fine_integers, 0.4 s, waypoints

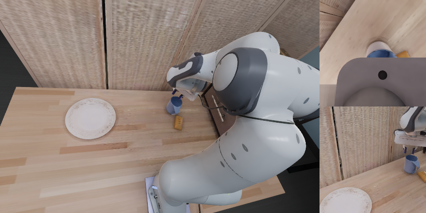R 481 -120 143, 0 0 -100, -76 -65 0, 37. Camera -1 251 804, 49 -30 -82, -16 -95 26
48075,-12034,14337,28551,-13045,4,3739

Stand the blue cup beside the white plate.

48889,-10352,12420,28548,-13035,9,3832
